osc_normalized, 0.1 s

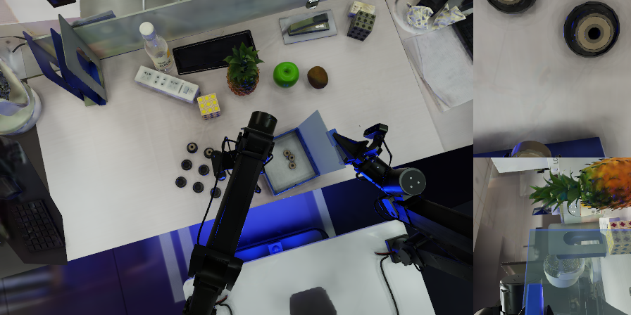R 348 -151 174, 82 57 5, -2 12 -99, 8. L 356 64 59, -3 3 -100, 99 -10 -3, 21. Camera 274 132 882, 13 -4 -99, -26 -96 1

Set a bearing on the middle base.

[0.000, 0.000, 0.000, 0.000, 0.000, 0.000, 1.00, 0.015, 0.086, -0.007, -0.009, 0.003, 0.048, 0.77]
